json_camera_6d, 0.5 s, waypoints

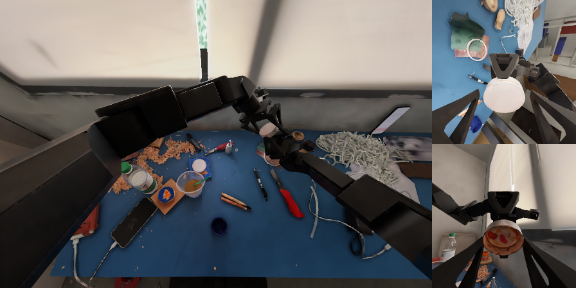R 190 -41 485, -67 -65 -36, 49 -75 44, 63. L 180 -54 476, 67 65 37, 57 -12 -82, 86. Base. Camera 614, 1 -51 -86
{"right": {"position": [0.190, -0.041, 0.485], "rotation": [0.562, -0.121, -0.819, 0.486, -0.752, 0.445], "gripper": 0.063}, "left": {"position": [0.180, -0.054, 0.476], "rotation": [0.482, -0.754, 0.445, 0.565, -0.120, -0.816], "gripper": 0.086}, "base": [0.000, 0.000, 0.000]}

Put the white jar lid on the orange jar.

{"right": {"position": [0.190, -0.041, 0.485], "rotation": [0.563, -0.120, -0.818, 0.486, -0.752, 0.445], "gripper": 0.022}, "left": {"position": [0.180, -0.054, 0.477], "rotation": [0.479, -0.754, 0.449, 0.570, -0.121, -0.813], "gripper": 0.022}, "base": [0.000, 0.000, 0.000]}
